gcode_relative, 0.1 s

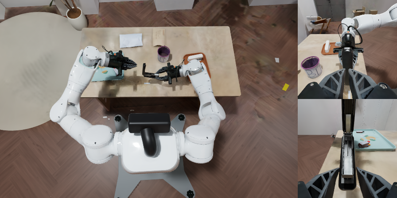R 458 -53 115, -3 94 -35, 100 3 0, 29. L 455 83 269, 3 -90 -44, -100 -3 0, 5. Camera -39 -3 1189, 30 0 -95, -1 -100 -1

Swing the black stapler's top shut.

T1 G91 G1 X0.2 Y-0.3 Z-0.1 A0.0 B0.0 C0.0 S16.8
T2 G91 G1 X-0.4 Y-17.3 Z0.2 A1.6 B0.3 C-0.2 S4.5
